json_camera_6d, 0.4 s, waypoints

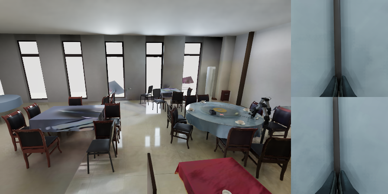R 2690 444 3412, -25 77 59, 84 -13 52, 6. L 2532 497 3212, -22 87 45, 69 -18 70, 6. Camera 1235, 0 -97 -25
{"right": {"position": [2.690, 0.444, 3.412], "rotation": [-0.478, -0.628, 0.614, 0.843, -0.131, 0.522], "gripper": 0.006}, "left": {"position": [2.532, 0.497, 3.212], "rotation": [-0.684, -0.466, 0.561, 0.694, -0.180, 0.697], "gripper": 0.006}}

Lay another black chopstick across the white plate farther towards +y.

{"right": {"position": [2.716, 0.366, 3.418], "rotation": [-0.448, -0.617, 0.647, 0.869, -0.129, 0.478], "gripper": 0.000}, "left": {"position": [2.539, 0.484, 3.175], "rotation": [-0.687, -0.458, 0.565, 0.694, -0.180, 0.697], "gripper": 0.000}}
